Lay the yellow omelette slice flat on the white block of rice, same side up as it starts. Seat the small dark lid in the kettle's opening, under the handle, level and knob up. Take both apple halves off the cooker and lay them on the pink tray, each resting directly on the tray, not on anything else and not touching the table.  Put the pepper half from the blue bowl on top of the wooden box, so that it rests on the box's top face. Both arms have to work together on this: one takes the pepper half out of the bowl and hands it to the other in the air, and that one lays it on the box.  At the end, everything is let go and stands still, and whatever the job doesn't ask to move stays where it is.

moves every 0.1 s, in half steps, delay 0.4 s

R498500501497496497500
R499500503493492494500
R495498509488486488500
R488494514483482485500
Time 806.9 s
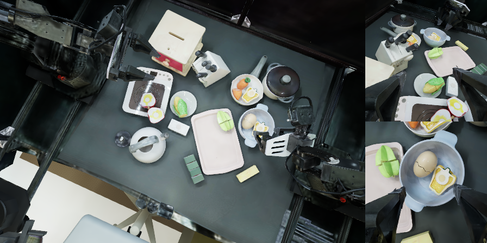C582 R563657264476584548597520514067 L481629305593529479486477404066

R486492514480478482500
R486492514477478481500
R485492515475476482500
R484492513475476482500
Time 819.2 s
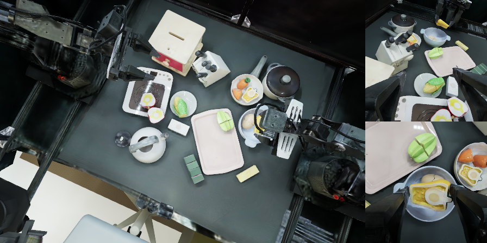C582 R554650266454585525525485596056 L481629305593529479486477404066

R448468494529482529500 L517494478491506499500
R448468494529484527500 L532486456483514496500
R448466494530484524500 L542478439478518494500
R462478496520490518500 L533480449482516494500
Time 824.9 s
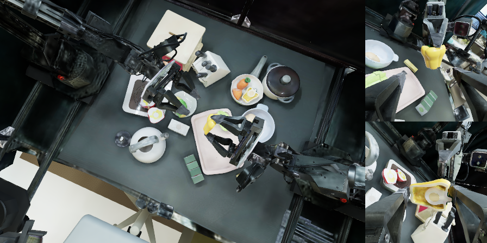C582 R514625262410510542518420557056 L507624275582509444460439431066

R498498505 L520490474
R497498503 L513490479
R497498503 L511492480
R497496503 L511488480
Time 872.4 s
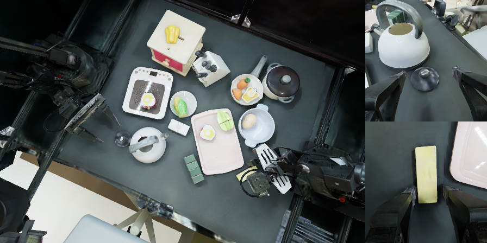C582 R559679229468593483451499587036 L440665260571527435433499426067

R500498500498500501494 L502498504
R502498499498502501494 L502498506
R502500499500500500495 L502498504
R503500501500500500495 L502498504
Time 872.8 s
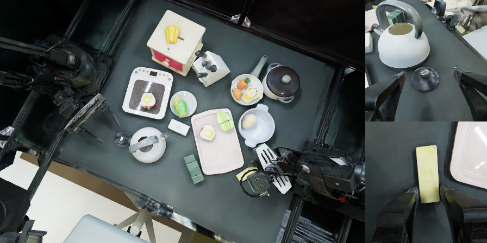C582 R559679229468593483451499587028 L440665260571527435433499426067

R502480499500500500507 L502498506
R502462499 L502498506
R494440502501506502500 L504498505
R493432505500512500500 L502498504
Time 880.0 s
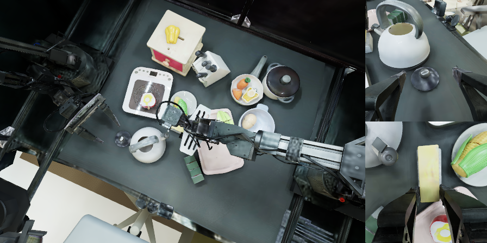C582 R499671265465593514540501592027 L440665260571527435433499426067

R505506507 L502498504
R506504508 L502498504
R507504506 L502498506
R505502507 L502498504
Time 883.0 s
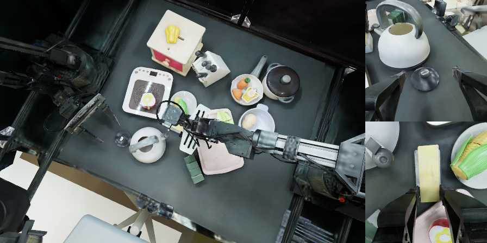C582 R499673266465592514540501592027 L440665260571527435433499426067

L502498504
L502498506
L502498506
L502498504
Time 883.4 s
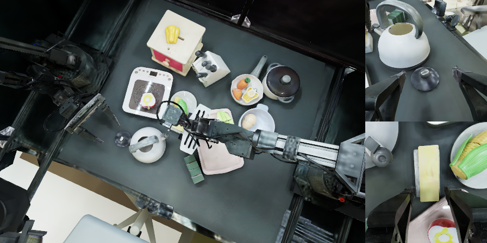C582 R499673266465592515540500592041 L440665260571527435433499426067

L502498506
L502498506
L502498504
R505480496 L502498506
R512464493 L502498506
R522440480502496504500 L502498504
R532428467502492506500 L502498504
R530430462501492508500 L502498504
R533446445500488504500 L502498506
R536458431502484504500 L502498504
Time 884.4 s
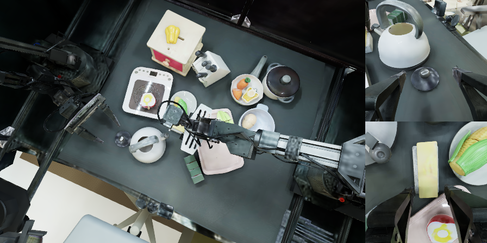C582 R501671266466593515540500592041 L440665260571527435433499426067

R539464421502480504500 L502498504
R527472439502484504500 L502498506
R528474443502484504500 L502498506
R535472438502482504500 L502498506
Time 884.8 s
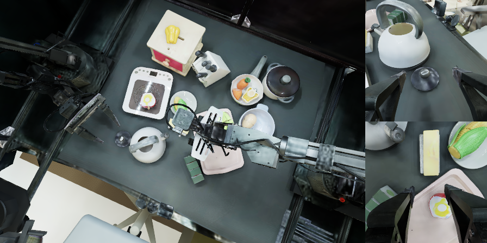C582 R507662260463592514537501593041 L440665260571527435433499426067

R536468426500478506500 L502498504
R527476441500484504500 L502498504
R527478441500482506500 L502498506
R537476437500480506500 L502498506
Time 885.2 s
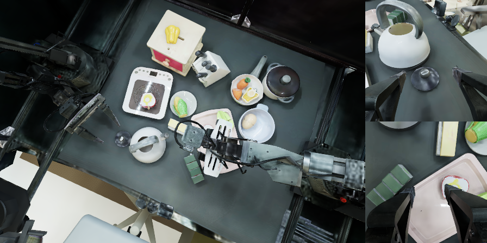C582 R513657250461591511529501596041 L440665260571527435433499426067

R540472425501478508500 L502498504
R527478441500482506500 L502498506
R530482442500480506500 L502498504
R536478440500480506500 L502498506
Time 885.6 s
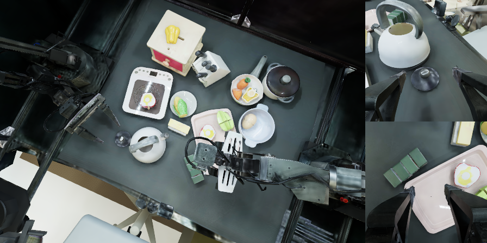C582 R518653240458590508519501598041 L440665260571527435433499426067

R541478427501476508500 L502498506
R530484442500480506500 L502498506
R531484444500478506500 L506506504502500499495
R536482440499476507500 L512516504501500497495
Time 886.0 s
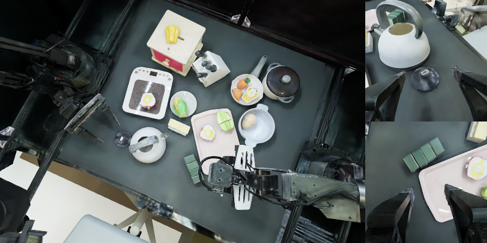C582 R524648230453588503509501600041 L440665260571527435433499426067

R528488452498482505500 L512512502501498497492
R514498472499490503500 L508504503501498497492
R507506491 L503500503502500499492
R504508494 L502500504500500500492
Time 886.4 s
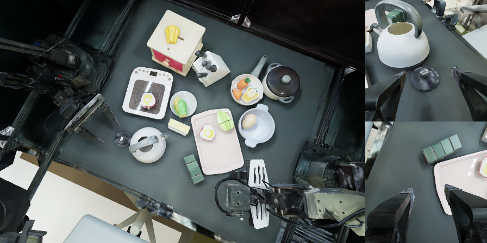C582 R530644220449586498497501600041 L440666260571528435433499426064

R502506495 L502500506502500499493
R502506495 L502498506
R502508495 L502498506
R501506493 L502496506
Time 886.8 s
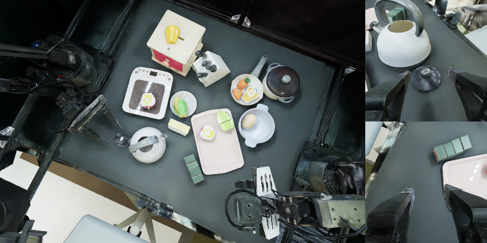C582 R532642216447584494492501600041 L441667260571527435433499426053

R503508492 L504496505
R501506493 L504496505
R502506495 L502496506
R501506493 L502496504
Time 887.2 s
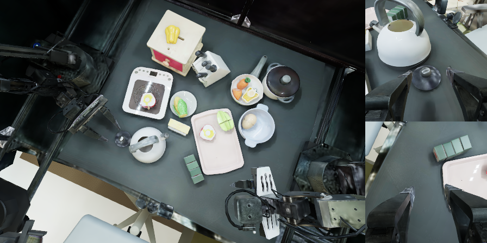C582 R532642216447584495491501600041 L441667260571528436433499426048

R501506493 L502496506
R501506493 L502496506
R501506493 L502496506
R501506493 L502496504
R501506493 L502496506
R501506493 L502496506
R501506493 L502496504
R501506493 L502496506
R501504493 L502496504
R502506495 L502496506
R502506495 L502496506
R502506495 L502496504
R502506495 L502496506
R502506495 L506500504502492499500
R500504496 L506502504502492499500
R500504496
R502506495 L498496501
R500504496 L498496501
R500504496 L498496501
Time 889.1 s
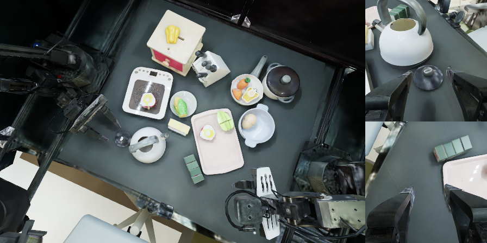C582 R532642216447584494491501600041 L442668261573528438435499424048

R500504496 L498496501
R500506496 L498496501
R500504496 L498496501
R500504496 L498496501
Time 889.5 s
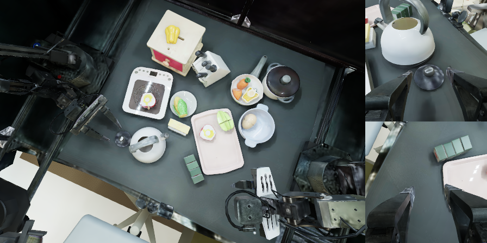C582 R532642216447584494491501600041 L442668261574529439437499423047

R503506497 L498496501
R503506497 L498496501
R501506497 L499496503
R501504497 L498496501
R503506497
R500504496 L498496501
R500504496 L500496500
R503506497 L500496500
R503506497
R501504497
R501504497
R501504497
R503506497 L501496502
R501504497
R501504497
R501504497
R501504497 L502502499500492500500
R501504497 L503508497503484501500
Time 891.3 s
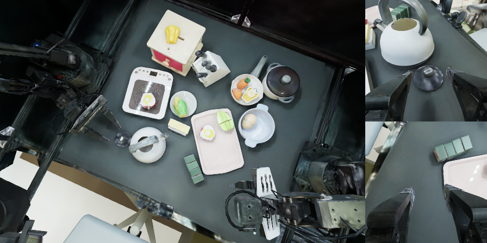C582 R532642216447584494491501600041 L442668260574528439436499423047

R501506497 L503514497502476506500
R501504497 L505518496503472507500
R501504497 L506520493502480506500
R501504497 L505520491500490504500
R502506499 L508520494
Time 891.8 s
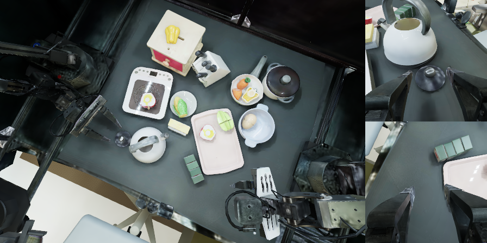C582 R532642216447584494491501600041 L442668261577529444441501419047

R503506497 L512520497
R501504497 L512518497
R501504497 L509516496
R501506497 L509518496
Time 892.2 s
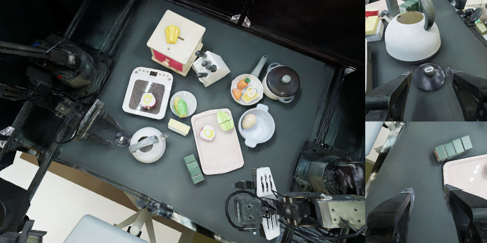C582 R532642216447584494491501600041 L443671259582531451449500414047

R501504497 L507516497
R501504497 L508510499
R501506497 L504506500
R503506497 L504504500
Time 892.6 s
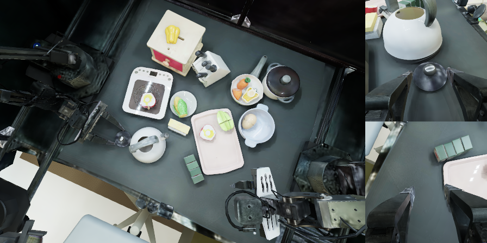C582 R532642216447584494491501600041 L444673259582532452449500414047

R501504497 L503504503
R501506497 L503504501
R501506497 L503504501
R501504497 L503504501
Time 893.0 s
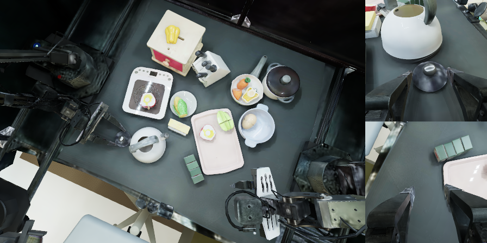C582 R532642216447584494491501600041 L445675258582532452449500414047

R501506497 L503504503
R503506497 L503504501
R501504497 L503504501
R499504498 L503504501
R503506497 L503504501
R503506497 L503504501
R501506497 L503504501
R501504497 L503504503
R501504497 L503504503
R501506497
R501504497 L503504501
R503506497 L504502500
R503506497 L503502501
R501504497 L503504501
R501506497 L503504503
R501504497 L503504501
R501504497 L503504503
R503506497 L503504503
R501504497 L503504501500498500495
R501504497 L503502501500498500495
R503506497 L503504501500498500494
R503506497 L503504501501498502494
R501504497 L503502501500498500494
R501506497 L503502501498498501494
R501504497 L503502501498498501494
R501504497 L503504501501498502494
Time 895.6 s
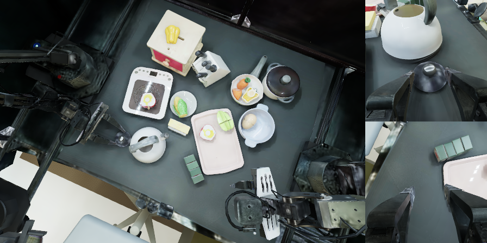C582 R532642216447584494491501600041 L445675258582531452449500414040

R501504497 L503504501501498502494
R501504497 L503504501499498503494
R501504497 L503502501498498501494
R501504497 L503502501498498501494
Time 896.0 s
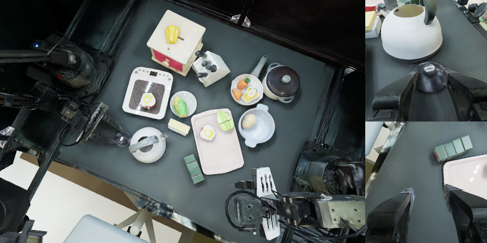C582 R532642216447584494491501600041 L445675258582531452449500414032

R504506498 L503502501498498501494
R501504497 L503504501501498502494
R501506497 L503504501501498502494
R501506497 L503504501501498502494
